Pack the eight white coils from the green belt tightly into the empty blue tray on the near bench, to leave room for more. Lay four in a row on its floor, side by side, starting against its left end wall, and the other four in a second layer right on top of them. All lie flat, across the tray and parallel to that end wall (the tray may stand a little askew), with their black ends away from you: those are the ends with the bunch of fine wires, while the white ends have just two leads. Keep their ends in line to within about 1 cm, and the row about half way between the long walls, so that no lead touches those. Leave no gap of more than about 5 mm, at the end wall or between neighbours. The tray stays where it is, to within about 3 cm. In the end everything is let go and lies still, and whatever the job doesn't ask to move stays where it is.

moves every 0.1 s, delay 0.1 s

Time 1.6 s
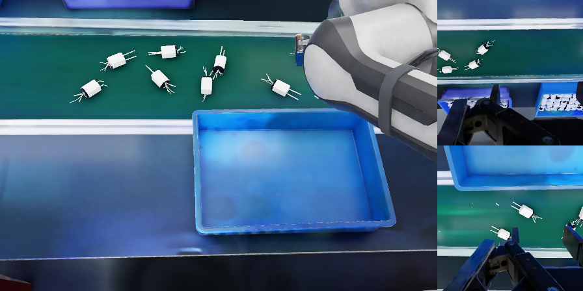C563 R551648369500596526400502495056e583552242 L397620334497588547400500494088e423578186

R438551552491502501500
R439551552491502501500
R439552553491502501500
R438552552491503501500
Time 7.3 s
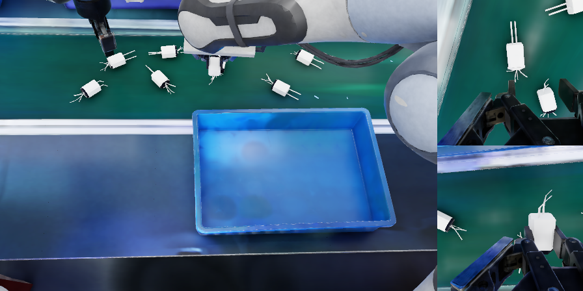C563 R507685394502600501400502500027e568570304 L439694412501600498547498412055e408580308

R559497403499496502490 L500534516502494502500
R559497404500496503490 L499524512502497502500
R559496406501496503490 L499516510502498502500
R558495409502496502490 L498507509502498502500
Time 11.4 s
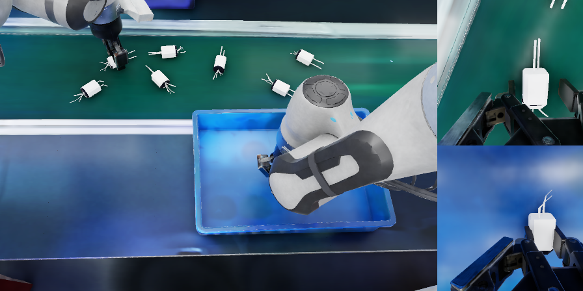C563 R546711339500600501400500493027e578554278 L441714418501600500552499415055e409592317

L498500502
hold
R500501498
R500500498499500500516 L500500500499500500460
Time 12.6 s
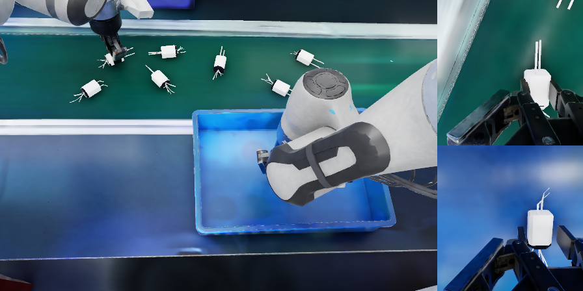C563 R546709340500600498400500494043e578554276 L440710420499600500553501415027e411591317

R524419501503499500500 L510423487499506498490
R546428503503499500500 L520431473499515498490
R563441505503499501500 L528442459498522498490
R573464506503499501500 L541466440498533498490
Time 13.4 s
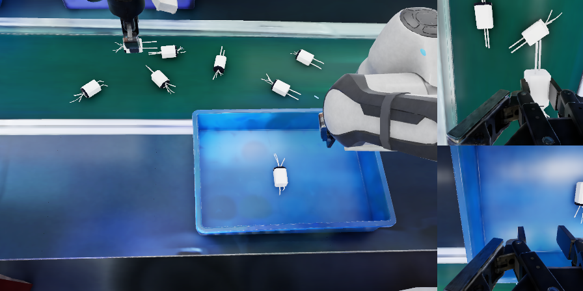C563 R574683347500600499400500495043e584551250 L461684404498600500509500400027e416573303

R532500502 L554497410499553498490
R514501501 L552496411500553498490
R505501501501497499500 L551496413500553498490
R503501501501497499500 L551497414500553499490
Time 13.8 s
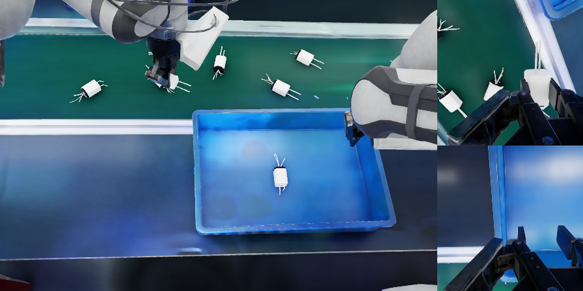C563 R584683348500600499400500495043e585551250 L482684380499600499456499410027e420566294

R503501501 L551497415501553499490
R503501501 L551498417501552499490
R503501501 L552498419501552499490
R503501501 L546501427501547500490
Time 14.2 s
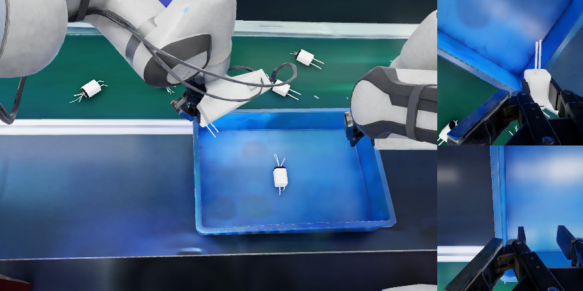C563 R584683348500600499400500494043e585551250 L502684357500600499416500445027e425562287

R502501501 L541503435501542500490
L528517453501532500490
L517530468501525500490
L506543483501516499490
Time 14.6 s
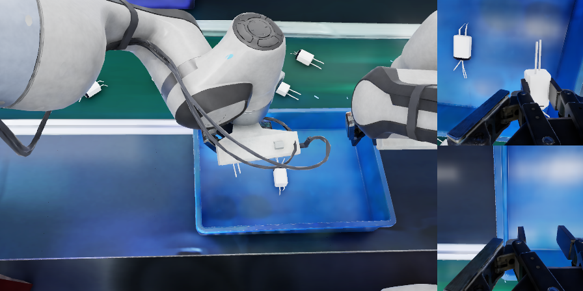C563 R585682348500600500400500493043e585551250 L517685339499600499402499482027e430561285

L502553491500510499490
L500557495499506498490
L501556496498503498490
L502542495
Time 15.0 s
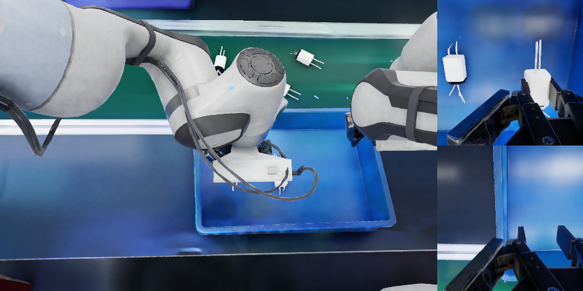C563 R585683348500600500400500493043e585551250 L517699337498600501400498492027e432565290

L503527495
L504512498
L505502500
L504498500
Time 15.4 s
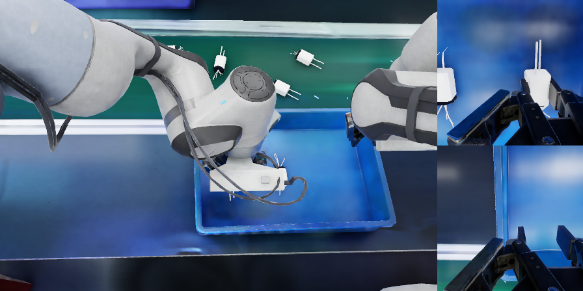C563 R585683348500600500400500493043e585551250 L517708336499600498400499493027e434570297

L503497500
L502498499
L502498499
L501499499
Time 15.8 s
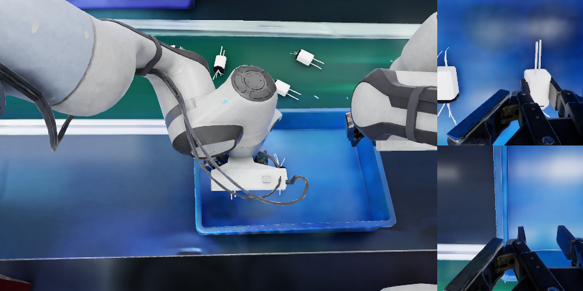C563 R585683348500600500400500493043e585551250 L518708336500600498400500493027e434570297

L500499498
L499499498
L498499498
L497500498
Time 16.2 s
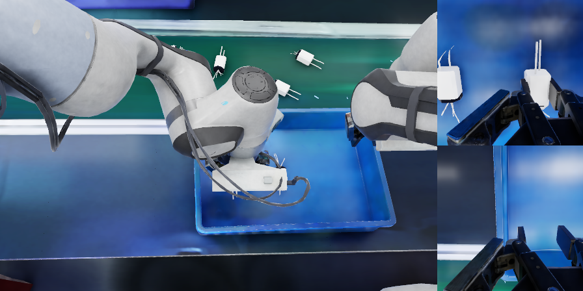C563 R585683348500600500400500493043e585551250 L518708336500600499400500493027e434570297

L497500498
L497499499
L497499500
L498498501
L498498501
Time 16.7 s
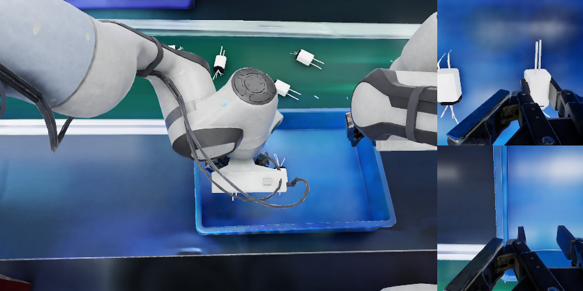C563 R585683348500600500400500493043e585551250 L518708336500600499400500493027e434570297

L498498501
hold
hold
hold
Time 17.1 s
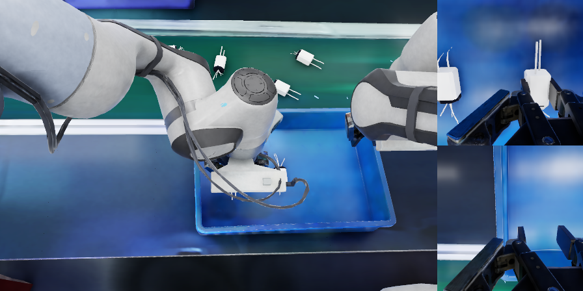C563 R585683348500600500400500493043e585551250 L518707336500600500400500493027e434569296

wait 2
L502506500
L503512500
L503512500
L504511499
L506509498
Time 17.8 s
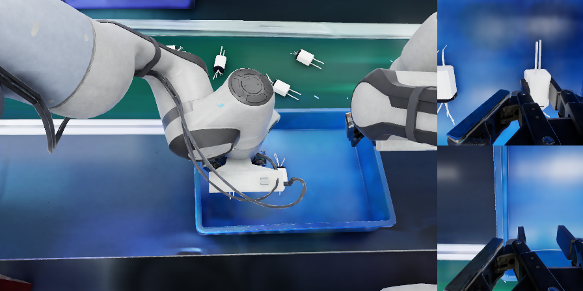C563 R585683348500600500400500493043e585551250 L517708336500600500400500493027e434570296

L507507498
L507506498
L506504500
L505502503
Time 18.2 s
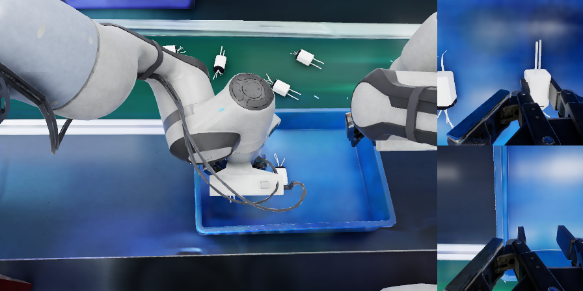C563 R585683348500600500400500493043e585551250 L517710335500600500400500493027e435570297

L504500504
L502499504
L500499502
L499499500500500501516
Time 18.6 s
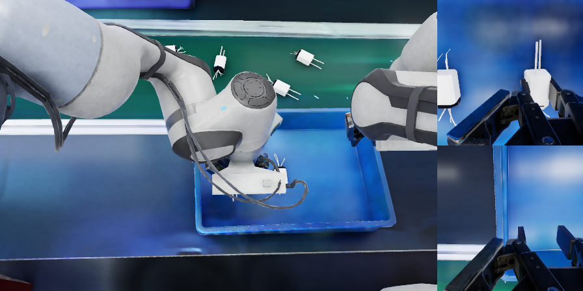C563 R585683348500600500400500493043e585551250 L519711336501600499400501493027e435571298

L498499499500500501516
L498500499500500501516
L498499499500500501511
L498491499
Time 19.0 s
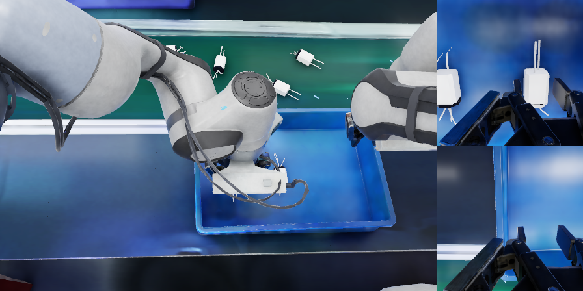C563 R585683348500600500400500493043e585551250 L519711336501600499400501493043e435571298

L498483500
L499464499
L498446498
R499499501500499501513 L492432500500498500500
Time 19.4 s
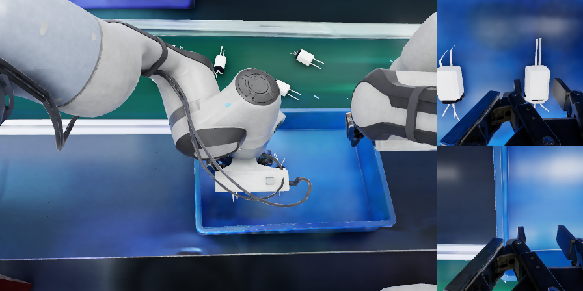C563 R585683348500600500400500493043e585551250 L520707336500600499400500492043e435570296

R498499503500497501513 L484426504501496500500
R491499510500489501512 L467438513501486501513
R484500517500481500500 L453454520501477501513
R470501529499466500500 L435475530500464501513
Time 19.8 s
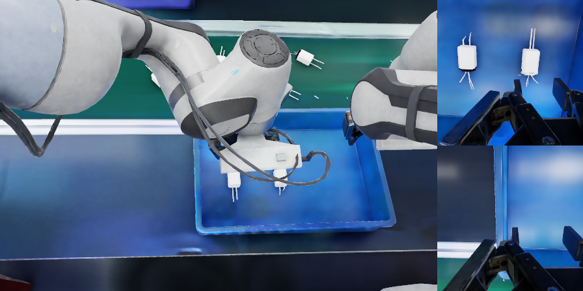C563 R584682349500600501401501489056e585551251 L518688340500600500401500484048e432562286

R460503540499455500500 L423490537499454500500
R450505551498444500500 L414499543499446500500
R445507559498437500500 L412502546499442499500
R442508564497433499500 L413501547500440498500
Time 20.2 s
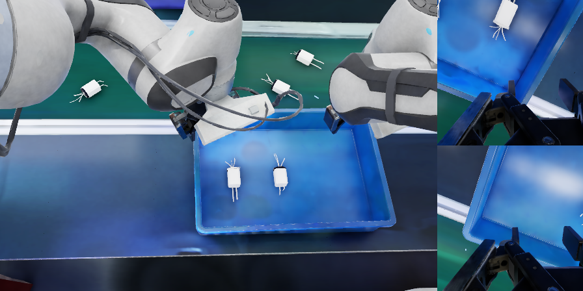C563 R572681359500600503415501448055e585551259 L497683352499600500418499442055e427558278

R441509565497431499500 L416500547501439498500
R442509565497430498500 L418498547501439498500
R443508564497429498500 L420498546501439498500
R444506564497429497500 L423496548501439497500
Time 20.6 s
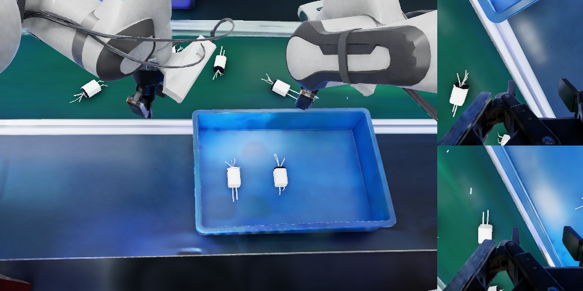C563 R553681376498600503468502405055e581554277 L470685368498600500467499406055e423557279

R444505564497429497500 L425496550501440497500
R444505564497430497500 L428498550500441496500
R443505565498430498500 L431501549499442496500
R444506565498431498500 L443510543499450496500
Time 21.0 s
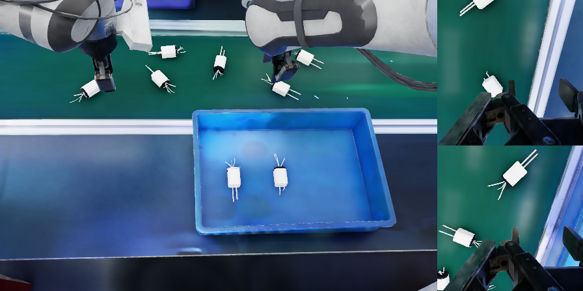C563 R535681393499600502538502407055e576561294 L444682382496600502528503404055e418558282

R444506564498431498500 L453517538498458495500
R450508559498438498500 L472531526498471495500
R455510554498445498500 L484541517498481496500
R467522542498458498500 L496549509499489496500
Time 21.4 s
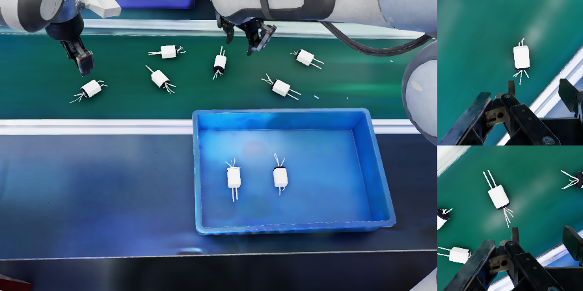C563 R517682409499600502587502451055e571573309 L428687392497600501564502423055e414562289

R476533532498468498500 L501552506500494497500
R487544520498480498500 L502548505500497498500
R494550512498487498500 L501542504
R498550507498492498500 L500527504
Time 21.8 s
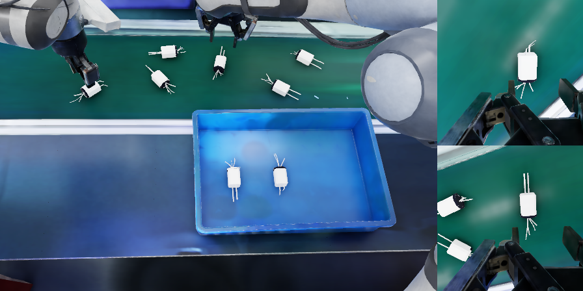C563 R510691417499600501598501478055e568584319 L428701392500600499569499427055e412568297

R499549506500494499500 L499515505
R499537506500495499500 L498505505
R500526505501496499500 L497500505
R501514505501496499500 L497499504
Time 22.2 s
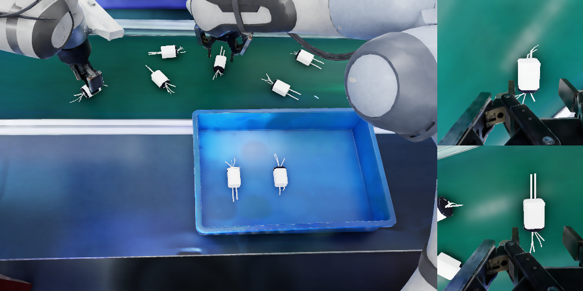C563 R509704417499600499598501480055e567591323 L428707393500600498569499427055e411571300

R501505505501496498500 L497500502
R501501505501496498500 L497501501
R501501504501496498500
R502502503501496498500
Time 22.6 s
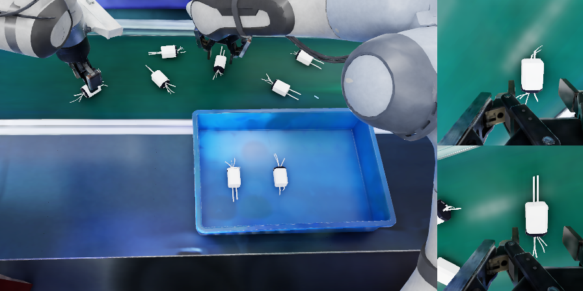C563 R509706418498600499598501480055e566593324 L427706394500600499569499428055e411571300

R502503502501496498500
R502503502500497498500 L501501498
R501502502 L501501498
R500502501 L500501498
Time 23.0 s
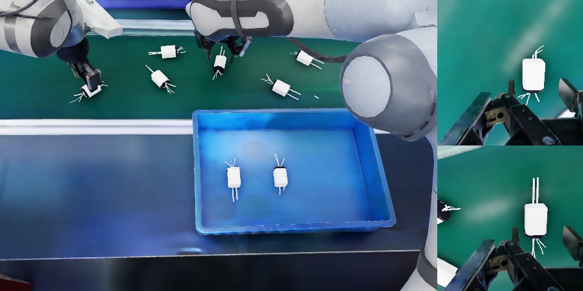C563 R509706418500600500598500483055e566593324 L427706394500600500569500428055e411571300

L500501498
hold
hold
R501499499
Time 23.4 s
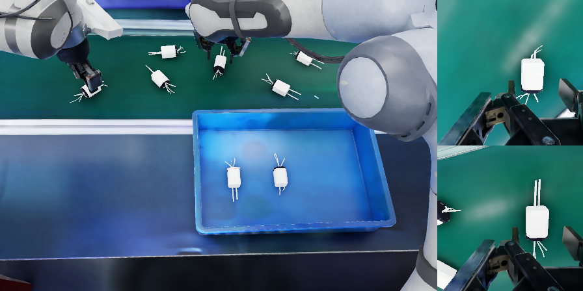C563 R509707419500600500599500483055e565594324 L427707394500600500569500428055e411571300

hold
hold
hold
hold
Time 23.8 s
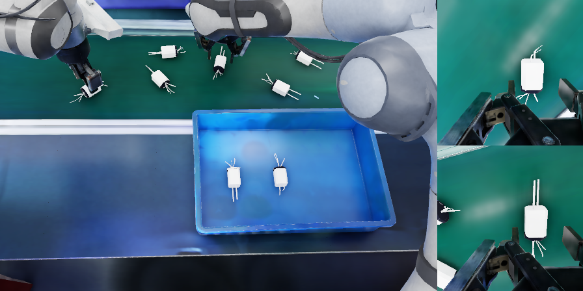C563 R509707419500600500599499483055e565594324 L427707394500600500569500428055e411571300

R500507500 L500506501
R499514502500499500500 L501513503
R499520503 L502520504
R499524505 L504526505
R498519506 L504521505
R498512507 L504514505
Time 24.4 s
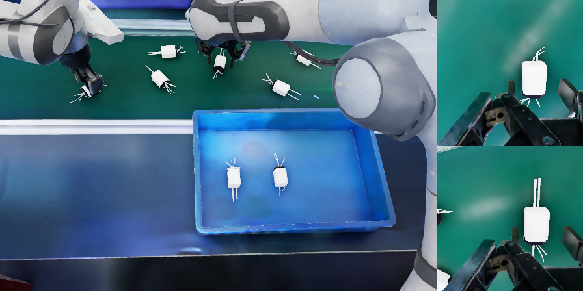C563 R510712418501600498599498484055e565596325 L427711393500600500569500428055e411573302

R497505507 L502506506
R497500506503499502500 L501500507
R498499505503499502500 L500499508
R499499503 L501499507
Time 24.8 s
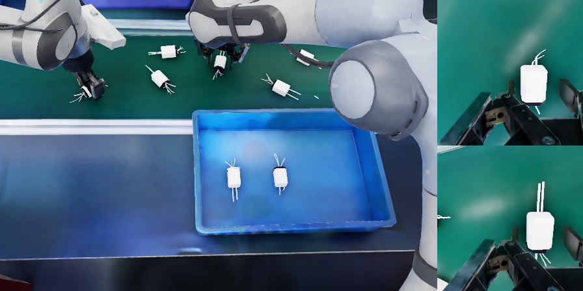C563 R509714419501600499599499484055e565599326 L428714393500600500569500428055e412574304

L501500505
L501501503
R501501498500500500460 L500502500499500500460
R501501497499500500460 L500502499499500500460
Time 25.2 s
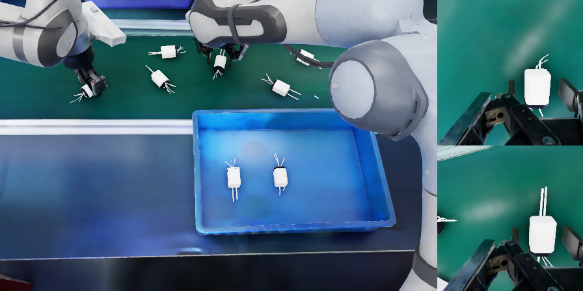C563 R509713420500600500599500485055e565599326 L428713395500600501569500428055e412574304

R501501497499500500460 L499501499499500500460
R501500498500500500462 L499500499500500500461e505499499
R501500498500500500474 L500492500500500500474e506495495
R501500498500500500474 L500484499500500500474
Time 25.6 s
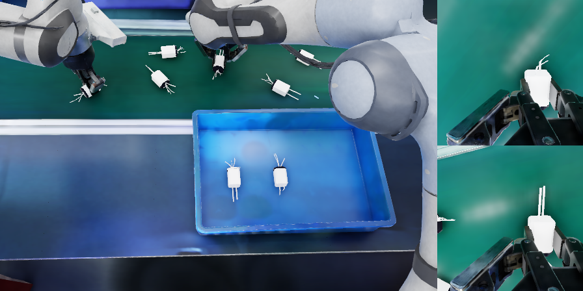C563 R509714420500600500599500485027e565599326 L428714395500600500569500428027e412575304

R501500498500500500474 L501464498500500499474
L501445497
R501492498 L504429493500502498490
R501485498 L508421489500505498490
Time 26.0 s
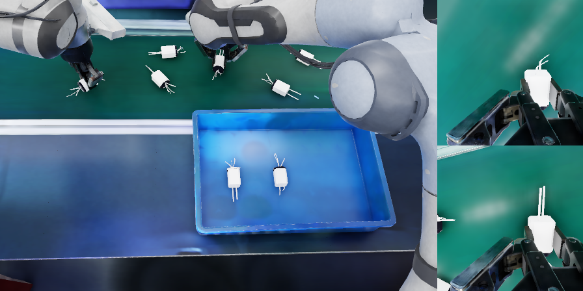C563 R509714420500600500599500485027e565598326 L427707397498600500570501428027e413572302

R501465498 L520428479500513497490
R501445499 L529440471500521497490
R507430495499503500490 L543463458499532496490
R512421490498506500490 L553482447498541497490
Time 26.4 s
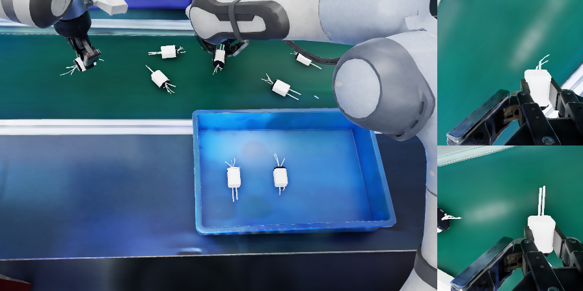C563 R509707421500600502599500485027e566595325 L432687395497600501560502420027e416564292

R533428479497516500490 L563495438498548497490
R551438469497525501490 L568499435498552497490
R578460454497540502490 L572498435500554497490
R598477443497551502490 L574496436500555497490
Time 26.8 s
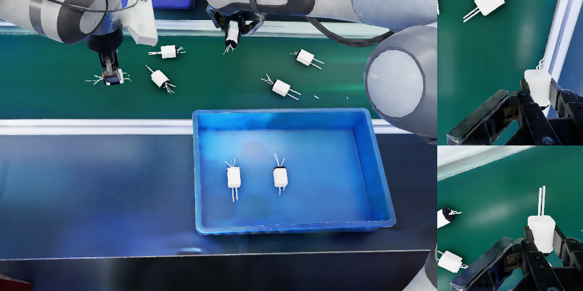C563 R519688420501600502596500472027e571582317 L452685382498600499516499401027e420560285

R609488435498561502490 L576495437501555497490
R610493429499567501490 L577495438501556497490
R598492427500570501490 L579495440501556497490
R586490427501571502490 L580496441500556498490
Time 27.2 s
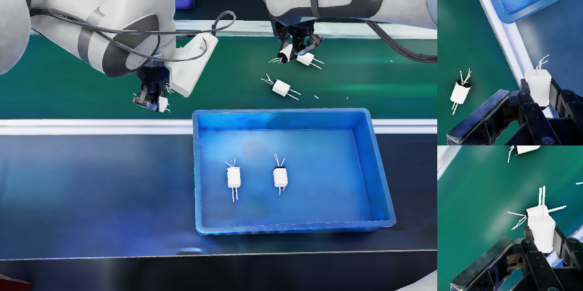C563 R553686406502600499564498423027e581567303 L478685366498600499460498408027e426558280

R569488430502571502490 L583497442500555498490
R558487432502571502490 L585498444501556499490
R545487435502571502490 L584500450501554499490e523508507
R535488437503571502490 L584501455500552499490e526513516
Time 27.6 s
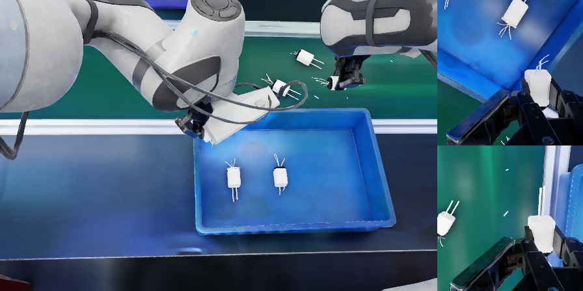C563 R579686386502600498498498400027e586557287 L505683349499600500417499444027e431558278

R522488439503571502490 L572512466499543499490
R513488440504571502490 L559521475498535500490
R501487443504569502490 L538536487497524500490
R493486445504568501490 L523546495497516499490
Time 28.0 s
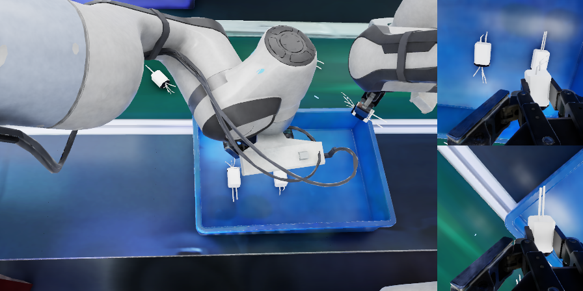C563 R590687367502600497433499425027e587552272 L527685337499600502402499482027e438562282

R486485453504559501490 L511552501497509499490
R482485460504552501490 L507553503498506498490
R483485474504538501490 L506545503499504498490
R486486485504527502490 L507536501500502498490
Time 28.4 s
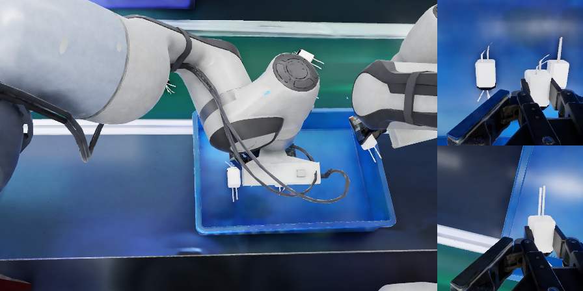C563 R588686351502600497404501474027e585550258 L529701337498600500400498491027e443569291

R490487497504517502490 L508520500
R493488504503511502490 L508508500
R494488508503507502490 L507499500
R494488509503505502490 L506495501
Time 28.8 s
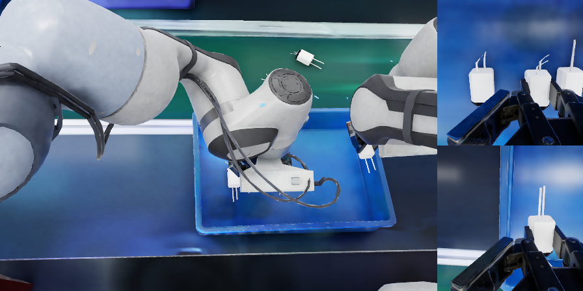C563 R586686346502600498401501489027e584551252 L530709337498600499400498492027e445574296

R494488509503505502490 L504495500
R494488509502504502490 L503496500
R495489508502503501490 L502497499
R497491507 L501497498
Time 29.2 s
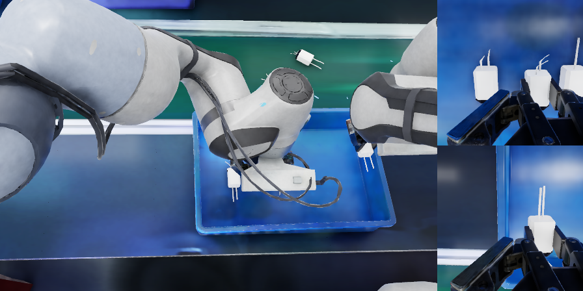C563 R586685347500600499400500491027e584551251 L531708337499600499400499492027e446574296

R498494504 L500498498
R499497501 L499498498
L498498498
L497498498
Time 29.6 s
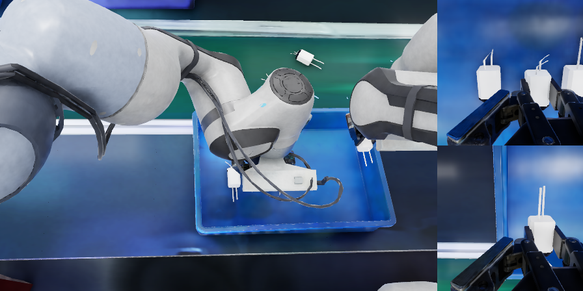C563 R585683349500600501400500493027e583551250 L532708337500600500400500493027e446574296

L497498498
L497499498
L498499498
hold
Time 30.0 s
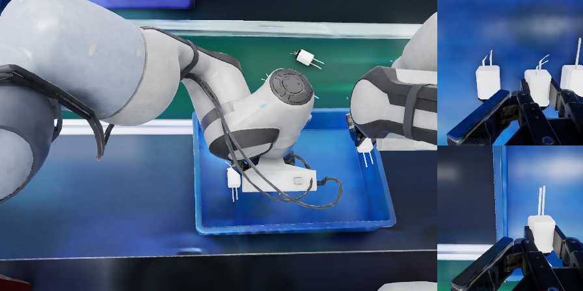C563 R585683348500600500400500493027e583551250 L532708337500600500400500493027e446573295

hold
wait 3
L501506501
L503512501
L503512501
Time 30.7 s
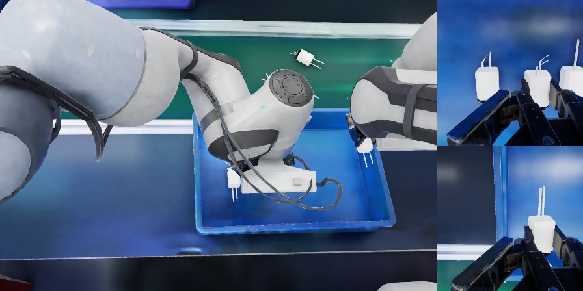C563 R585683348500600500400500493027e583551250 L531708336499600500400499493027e445573295

L503511502
L503510502
L503509503
L503508503
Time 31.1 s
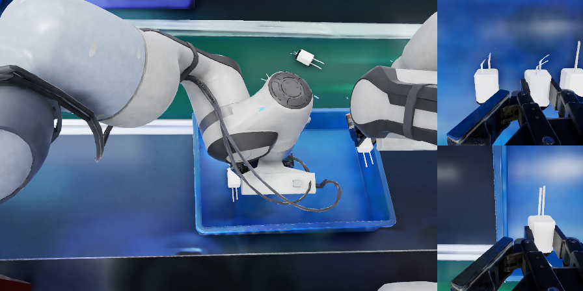C563 R585683348500600500400500493027e583551250 L531709336500600500400500493027e446573295

L503508503
L503508503
L504506502
L504503502
L505500502
